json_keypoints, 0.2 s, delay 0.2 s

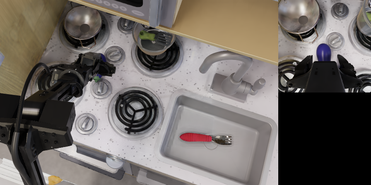R 355 61 109, 46 7 -88, 15 -99 0, 56. Camera 82 -136 888, 29 10 -95, 31 -95 0
{"arm": {"points": [299.5, 52.3, 214.8, 349.5, 98.5, 109.0, 360.8, 23.7, 108.7]}}

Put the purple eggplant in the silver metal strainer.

{"arm": {"points": [312.3, 53.5, 197.3, 361.1, 99.6, 90.9, 373.2, 24.8, 90.9]}}
